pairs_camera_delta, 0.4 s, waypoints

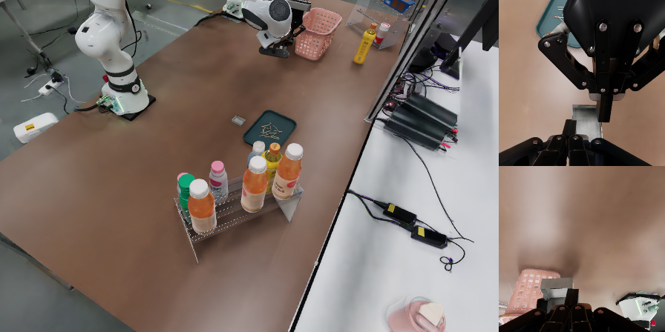R 132 -550 1234, 11 -12 99, -97 -22 8, 1. L 174 -562 1248, -20 85 49, -97 -24 4, 1. Camera 884, 6 -59 -81

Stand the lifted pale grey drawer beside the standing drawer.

R: grip=+1 | L: position x=+1 y=-3 z=-1 rotation rx=+0.0 ry=+0.0 rz=-0.2 grip=+17
